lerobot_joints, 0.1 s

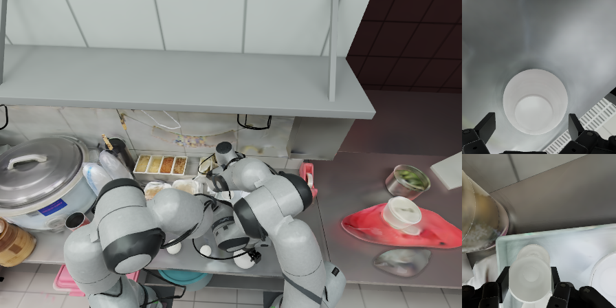R joints 46 30 -20 -113 0 150 51, 598 -38 83, 21 -9 -97, -38 -93 0, 51. L joints -46 12 -16 -141 8 152 -22, 219 -124 64, 0 1 -100, -73 -68 0, 88. Camera -130 -54 1144, 65 1 -76, 4 -100 2
{"right_j1.pos": 46.1, "right_j2.pos": 30.1, "right_j3.pos": -20.3, "right_j4.pos": -113.0, "right_j5.pos": -0.3, "right_j6.pos": 149.8, "right_j7.pos": 50.6, "right_grip.pos": 58, "left_j1.pos": -46.5, "left_j2.pos": 12.4, "left_j3.pos": -15.6, "left_j4.pos": -140.6, "left_j5.pos": 7.7, "left_j6.pos": 151.7, "left_j7.pos": -22.5, "left_grip.pos": 100}

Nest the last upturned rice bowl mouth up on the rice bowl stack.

{"right_j1.pos": 45.5, "right_j2.pos": 30.5, "right_j3.pos": -20.1, "right_j4.pos": -112.3, "right_j5.pos": 0.1, "right_j6.pos": 149.5, "right_j7.pos": 50.0, "right_grip.pos": 12, "left_j1.pos": -46.8, "left_j2.pos": 14.2, "left_j3.pos": -15.1, "left_j4.pos": -140.3, "left_j5.pos": 8.7, "left_j6.pos": 153.3, "left_j7.pos": -23.2, "left_grip.pos": 100}
